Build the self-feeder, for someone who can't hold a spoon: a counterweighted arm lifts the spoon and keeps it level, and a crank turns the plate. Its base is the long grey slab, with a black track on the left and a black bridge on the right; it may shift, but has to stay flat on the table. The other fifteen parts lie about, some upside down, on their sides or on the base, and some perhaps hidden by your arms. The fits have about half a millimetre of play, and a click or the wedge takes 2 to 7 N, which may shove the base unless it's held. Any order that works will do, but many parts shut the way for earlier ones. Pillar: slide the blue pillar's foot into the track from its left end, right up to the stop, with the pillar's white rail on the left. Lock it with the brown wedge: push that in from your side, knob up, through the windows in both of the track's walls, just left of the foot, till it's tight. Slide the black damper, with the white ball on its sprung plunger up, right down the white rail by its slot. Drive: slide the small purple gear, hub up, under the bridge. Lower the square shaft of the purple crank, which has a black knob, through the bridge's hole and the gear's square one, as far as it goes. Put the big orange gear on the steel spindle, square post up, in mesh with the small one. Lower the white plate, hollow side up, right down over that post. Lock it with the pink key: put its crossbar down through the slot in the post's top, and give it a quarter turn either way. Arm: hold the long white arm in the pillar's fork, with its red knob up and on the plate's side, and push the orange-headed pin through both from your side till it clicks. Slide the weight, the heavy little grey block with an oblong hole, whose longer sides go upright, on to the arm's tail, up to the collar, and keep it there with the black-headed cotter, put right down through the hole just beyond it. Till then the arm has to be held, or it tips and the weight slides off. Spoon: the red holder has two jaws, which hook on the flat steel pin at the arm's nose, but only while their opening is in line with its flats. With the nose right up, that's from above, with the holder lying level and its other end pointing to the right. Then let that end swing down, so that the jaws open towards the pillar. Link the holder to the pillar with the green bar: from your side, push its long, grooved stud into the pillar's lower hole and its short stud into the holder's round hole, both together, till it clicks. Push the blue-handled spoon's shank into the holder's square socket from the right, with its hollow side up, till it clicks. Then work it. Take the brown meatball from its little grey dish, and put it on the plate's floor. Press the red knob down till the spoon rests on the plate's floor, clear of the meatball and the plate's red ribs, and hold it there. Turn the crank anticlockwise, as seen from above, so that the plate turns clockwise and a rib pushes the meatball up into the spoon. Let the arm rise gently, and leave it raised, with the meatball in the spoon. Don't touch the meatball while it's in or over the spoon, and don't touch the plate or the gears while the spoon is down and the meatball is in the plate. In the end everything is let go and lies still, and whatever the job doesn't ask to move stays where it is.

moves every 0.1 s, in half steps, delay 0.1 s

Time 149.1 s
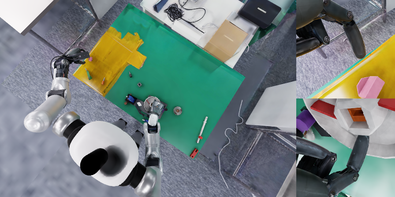C583 R510767272510598516548481585043e510722175 L377760363538592500481507402055e365713278

R502506499
R500508500
R500510500
R500510500
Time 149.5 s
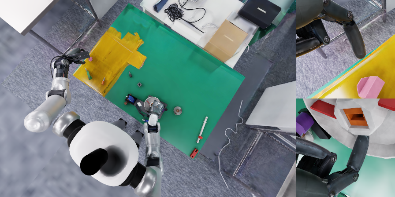C583 R510768272510598516548481585043e510722175 L377760363538592500481507402055e365713278

R500508500
hold
hold
R500504497
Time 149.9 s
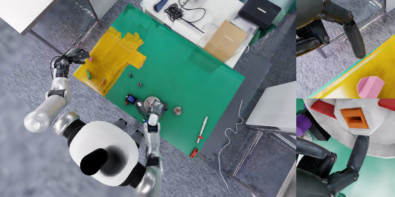C583 R510769272510598517548481585043e510721175 L377760363538592500481507402055e365713278

R500504497
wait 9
R504502499500498500490
R507502500500494500490
R512502499499492498490
R513502497499492498490
R513502497497494500490
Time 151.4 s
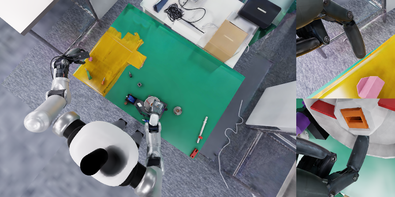C583 R511769272508598518544480588043e512721175 L377760363538592500481507402055e365713278

R516502498497494500490
R516502498499492498490
R516500498499492498490
R516500498499494498490
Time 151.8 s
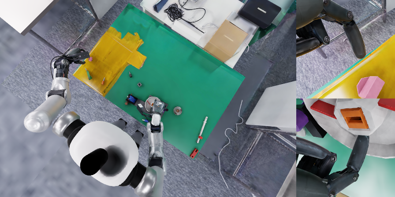C583 R512769272507598517538481590043e515721175 L377760363538592500481507402055e365713278

R516500501499494498490
R516500501499492498490e528492504
R516500501499492498490e528492504
R514500499
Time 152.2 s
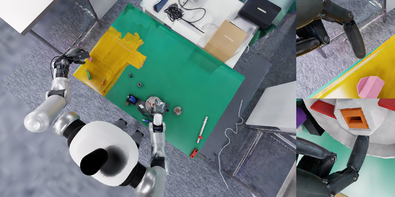C583 R514769272506598517533482593043e518720176 L377760363538592500481507402055e365713278

R510500500
R504500499
R504500499
R504500499
R504500499
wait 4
R502500499500502500518
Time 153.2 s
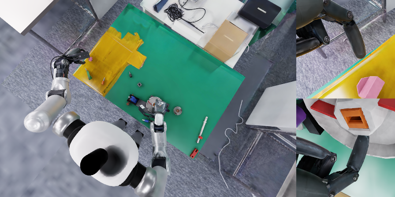C583 R515769272507598517532482593043e520719176 L377760363538592500481507402055e365713278

R502500499500502500518
R500500500501500502509
R493500500
R494500502
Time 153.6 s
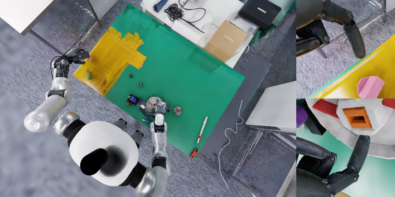C583 R516769272507598517533482593050e520719175 L377760363538592500481507402055e365713278

R496500501
R494488499
R495476496
R499476496
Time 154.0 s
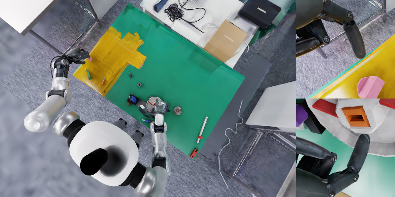C583 R515767272506598517532481593050e520720175 L377760363538592500481507402055e365713278

R502476496500500500480
R501474494500500500480
R502478496500502500490
R502490499
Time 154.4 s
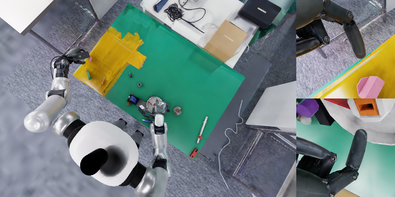C583 R515762271506598517532481593033e521720174 L377760363538592500481507402055e365713278

hold
hold
hold
R506480508504496495500e510496503
R515430529512488486500e534486514
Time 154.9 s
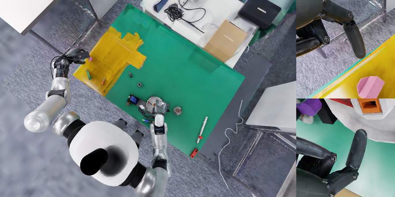C583 R515761271507598518532481593033e522719174 L377760363538592500481507402055e365713278

R523366550522478470500e562470528
R523316556531468458500e585452538
R514292542535464450500e599434540
R504292515533464444500e601422536
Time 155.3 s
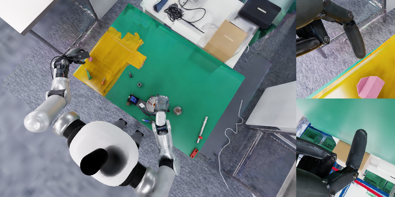C583 R518733279523591535510462592033e534712179 L377760363538592500481507402056e365713278

R493312490529466445500e595416528
R489346476524472449500e579418520
R490388470517480459500e559430511
R493436478511488474500e536456505
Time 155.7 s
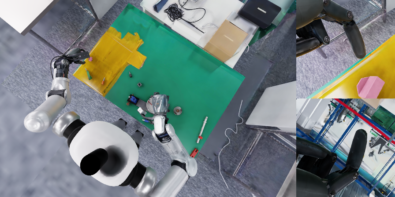C583 R516699277542571557475449582033e550698184 L377760363538592500481507402056e365713278

R497476490504494489500e516480501
R500496497
hold
hold
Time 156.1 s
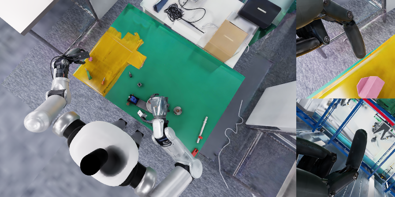C583 R516693275545565561468448579033e554693184 L377760363538592500481507402056e365713278

hold
L505510504
L509522505
L510520503
L510520503
L511522504502502499500
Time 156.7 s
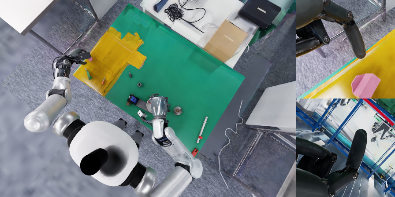C583 R516693275545565561467448579033e554693184 L379763364538593500481507402056e366712279

L510518503
L508518504
L510522507
L508516504
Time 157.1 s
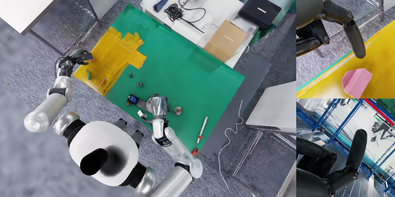C583 R516693275545565561467448579033e554693184 L381768365538592500480508402056e368711281

L508514504500500500487
L510520507500500500487
L511516504500502500494
L504506502500500500490
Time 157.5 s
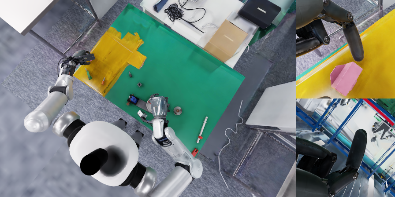C583 R516693275545565561467448579033e554693184 L383772365539592500480508402045e369710284

L498504501500500500489
L498504501500500500484
L500500503500500500489
L500500503500500500494
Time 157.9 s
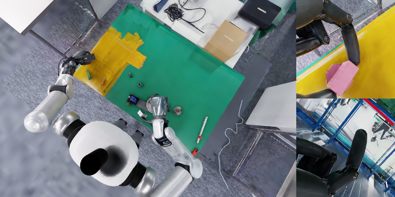C583 R516693275545565561467448579033e554693184 L383773365539592500480508402031e370709285

L498498501501500502494
L500498500501500502494
L500490500500500500504
L499478498
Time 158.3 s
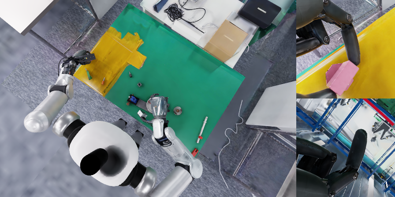C583 R516693275545565561467448579033e554693184 L383772366538592500480508402030e370709285

L498470501
L499472498
L500470500
L500478500
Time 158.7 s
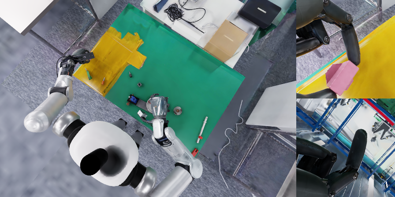C583 R516693275545565561467448579033e554693184 L383767366539592500480508402030e369711282

L498478501
L499474498
L498470501
L500478500
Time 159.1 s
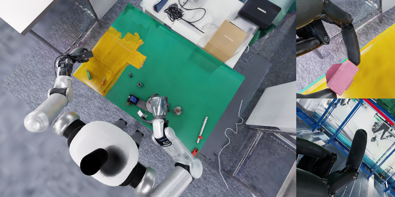C583 R516693275545565561467448579033e554693184 L383761366539592500480508402030e368712280

L499478498
L499474498
L498470501
L500478500
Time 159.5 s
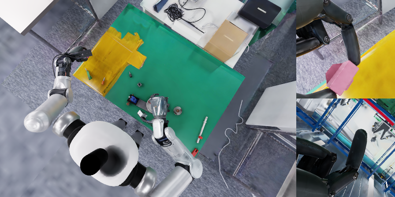C583 R516693275545565561467448579033e554693184 L383757366539592500480508402030e368713279

L500490500
hold
hold
hold
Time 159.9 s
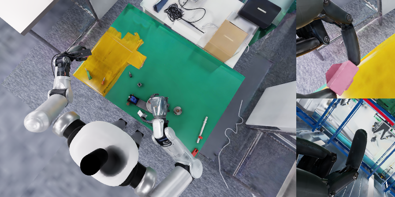C583 R516693275545565561467448579033e554693184 L383755366539592500480508402030e368713279

L506496501e500500500
L526490505503504498500e505500504
L557480509504510495500e512498509
L591466513507516492500e521496514
L618454515510520490500e527494519
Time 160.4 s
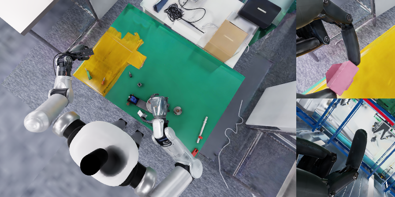C583 R516693275545565561467448579033e554693184 L390752367541591500477510403030e370712280

L641446510510522487500e533494520
L658436499512526486500e537492522
L674426487511530484500e541488524
L684420470509534483500e544486527
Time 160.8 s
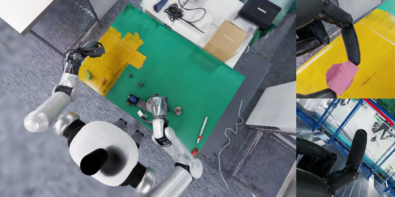C583 R516693275545565561467448579033e554693184 L420741367549587498462519409030e376711284

L687414452509536483500e545482526
L686414430508538484500e545480526
L680416412505540486500e548478526
L668422394503542490500e548476526
